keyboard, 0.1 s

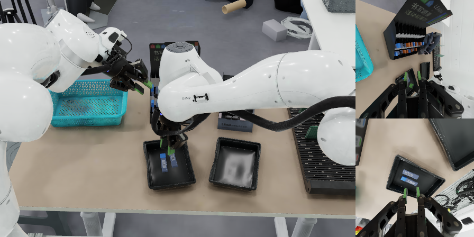R -30 886 839, -10 99 -4, 62 3 -78, 25. L -102 777 990, 67 73 11, 74 -66 -8, 27. Camera 968, 0 68 74, 100 0 0

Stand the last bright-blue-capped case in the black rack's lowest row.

R> a2 f2 s1 q1 l1 L> a4 s1 l1 x1
